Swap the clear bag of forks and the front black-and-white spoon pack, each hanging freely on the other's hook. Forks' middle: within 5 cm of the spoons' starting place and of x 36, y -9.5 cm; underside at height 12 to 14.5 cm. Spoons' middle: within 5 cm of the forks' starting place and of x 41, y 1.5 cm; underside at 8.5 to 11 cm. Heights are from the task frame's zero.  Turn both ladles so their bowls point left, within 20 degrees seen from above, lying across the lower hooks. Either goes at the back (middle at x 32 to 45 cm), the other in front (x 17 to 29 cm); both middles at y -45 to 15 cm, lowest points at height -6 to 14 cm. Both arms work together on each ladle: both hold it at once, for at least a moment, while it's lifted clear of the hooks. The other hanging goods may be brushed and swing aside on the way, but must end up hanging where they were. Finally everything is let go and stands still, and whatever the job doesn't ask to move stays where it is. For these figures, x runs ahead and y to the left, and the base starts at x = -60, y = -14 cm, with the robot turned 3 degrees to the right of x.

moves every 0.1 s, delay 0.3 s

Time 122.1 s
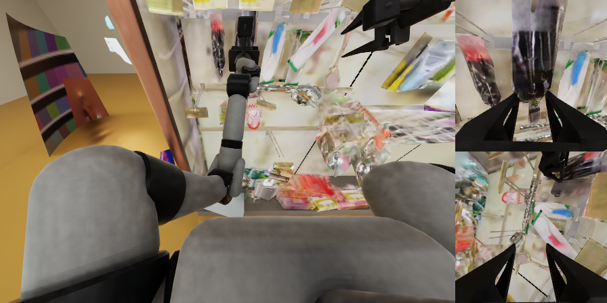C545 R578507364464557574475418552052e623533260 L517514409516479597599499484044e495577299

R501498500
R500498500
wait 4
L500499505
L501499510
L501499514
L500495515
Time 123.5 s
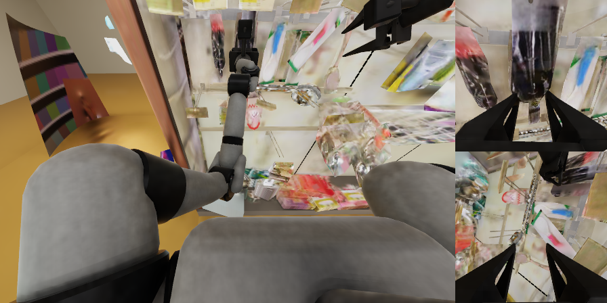C545 R578507364464557574475418551052e623533260 L518516414516480597599499484044e496575300

L501500503498500500500
L500503501497500501500e493497503
L499504499496500501500e492499502
L498504497497499501500
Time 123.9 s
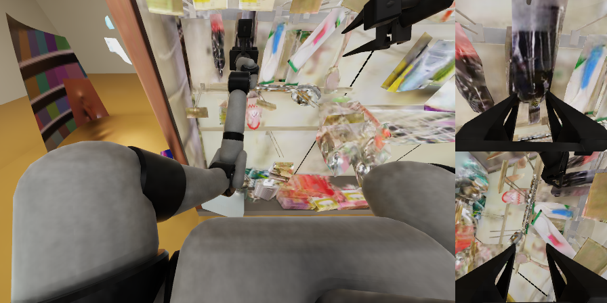C545 R578507364464557574475418551052e623533260 L518516418517481597599499483044e496573302

L497502495498499500500
L498503494497500500500
L499505496
L498504498
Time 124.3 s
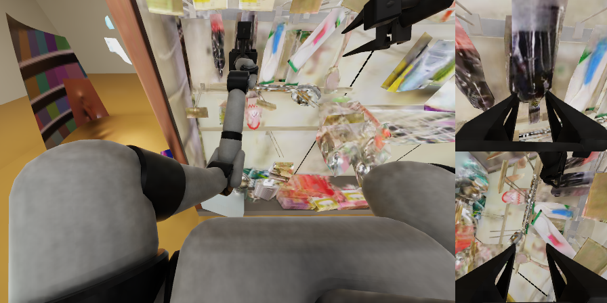C545 R578507364464557574475418551052e623533260 L517518418516485598599499483044e495572302

hold
L500498499
L501498499
L501498499
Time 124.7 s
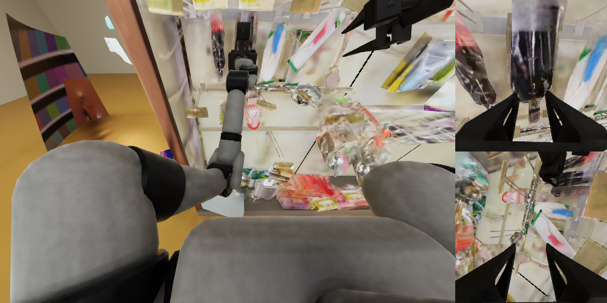C545 R578507364464557574475418551052e623533260 L517519417516487598599499483044e495573302

hold
hold
hold
hold
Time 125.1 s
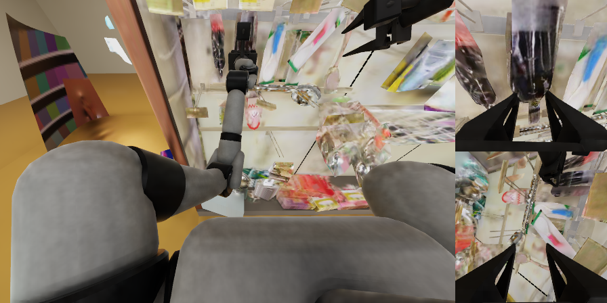C545 R578507364464557574475418551052e623533260 L517520417517488598599499483044e495573302

L499500500500499500530
L500500500500499500530
L501499500500500500520
hold
hold
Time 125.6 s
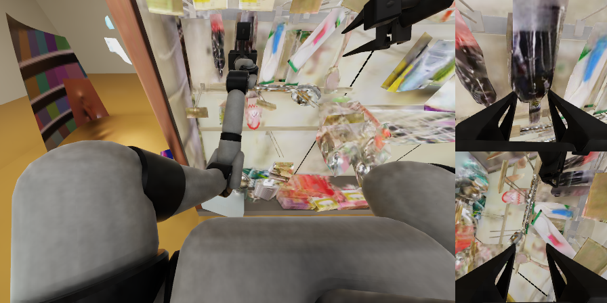C545 R578507364464557574475418551052e623533260 L517520416516488598599499484061e495573302

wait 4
L498500492
L496501484
L495503473
L491508468
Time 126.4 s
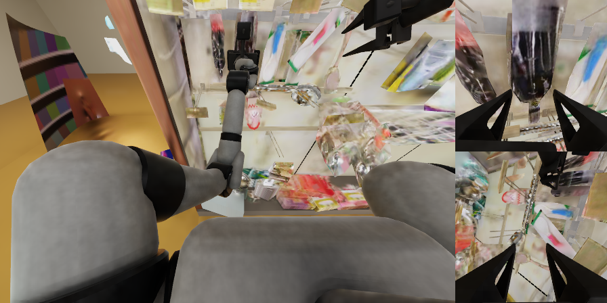C545 R578507364464557574475418551052e623533260 L517519416516488598599499484071e494574301

L493508476
L494509478498499506500
L496509474497499512500
L497505478497499517500e482505497
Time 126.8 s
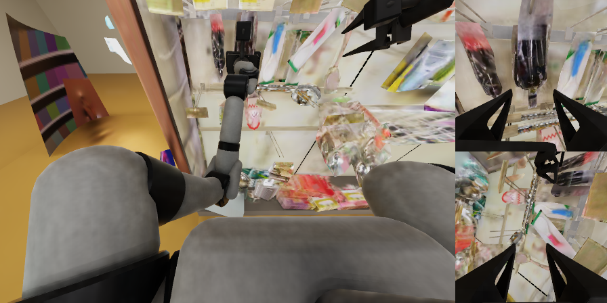C545 R578507364464557574475418551052e623533260 L515519404516486598599499483071e491580297

L498505488497499519500e480498504
L501503491497500519500
L501497490498501519500
L500498490497500520500
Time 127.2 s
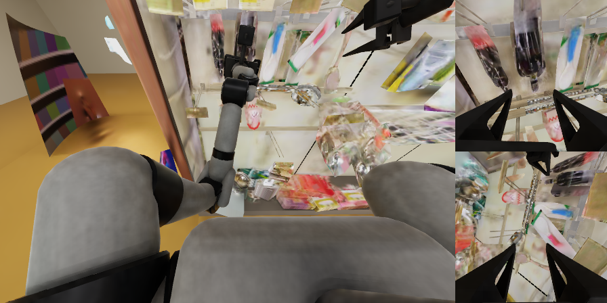C545 R578507364464557574475418551052e623533260 L514524397517496599597517484071e484583296

L500499491497500520500
L501499491498500520500
L499499491498499520500
L500499491498500520500
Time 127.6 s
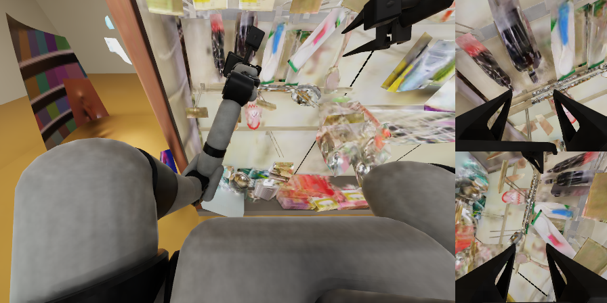C545 R578507364464557574475418551052e623533260 L515525394518505598591538482071e475579299

L500498491498500519500
L499498492498501519495
L500500494498502520495
L499500496499503520492
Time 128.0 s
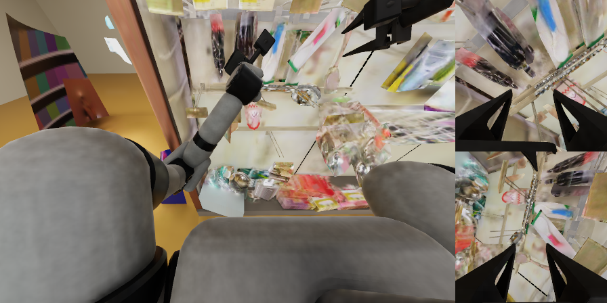C545 R578507364464557574475418551052e623533260 L516527390515515598575562479071e462568304

L501502497499505519492
L499505499498504519492
L499505500498504520492
L501502499498505520492
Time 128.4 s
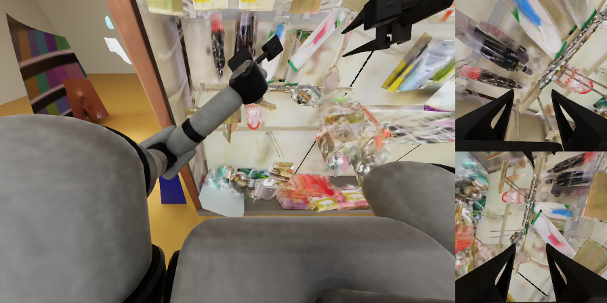C545 R578507364464557574475418551052e623533260 L517527388515520597558577475063e453557306

L500501499499505519493
L500501499499505519500
L500503500498505519500
L499501500498505519500
